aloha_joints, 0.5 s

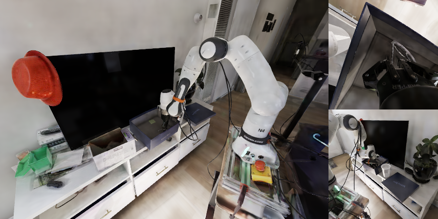R joints -12 45 6 -120 -19 165 -3, 540 -39 37, 0 0 -100, -22 98 0, 26. Camera 147 682 742, 42 -74 -53, -86 -51 3
[-0.218, 0.782, 0.099, -2.089, -0.333, 2.886, -0.046, 0.30]

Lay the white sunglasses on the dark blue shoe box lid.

[-0.218, 0.782, 0.099, -2.091, -0.333, 2.886, -0.046, 0.00]
